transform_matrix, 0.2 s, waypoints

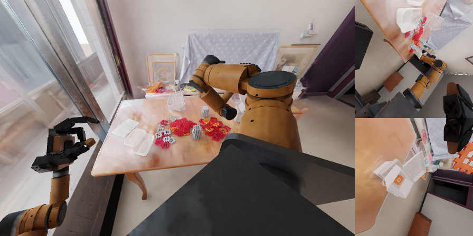R 417 -924 352, -3 -83 -55, 60 42 -68, 52, tips -94 -72 150, -112 -134 151, -80 -143 151, -38 -91 42, -19 -109 35. L 523 41 328, -39 -92 2, 92 -39 10, 69, tips -93 70 152, -117 143 154, -92 160 151, -37 91 42, -18 109 35. Base. Head -38 42. Camera 79 -39 679, 59 -46 -66, -61 -79 0
right matrix: -0.801 0.598 -0.031 0.417 0.350 0.425 -0.835 -0.924 -0.486 -0.680 -0.550 0.352; gripper: 0.052; thumb: -0.094 -0.072 0.150; index: -0.112 -0.134 0.151; middle: -0.080 -0.143 0.151; ring: -0.038 -0.091 0.042; little: -0.019 -0.109 0.035
left matrix: 0.080 0.918 -0.389 0.523 -0.057 -0.385 -0.921 0.041 -0.995 0.096 0.022 0.328; gripper: 0.069; thumb: -0.093 0.070 0.152; index: -0.117 0.143 0.154; middle: -0.092 0.160 0.151; ring: -0.037 0.091 0.042; little: -0.018 0.109 0.035
base: 0.000 0.000 0.000
head: -0.662 0.733

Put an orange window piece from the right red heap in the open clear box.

right matrix: -0.673 0.729 -0.124 0.389 0.539 0.368 -0.758 -0.944 -0.507 -0.577 -0.641 0.362; gripper: 0.050; thumb: -0.093 -0.072 0.150
left gripper: 0.068; index: -0.118 0.143 0.154
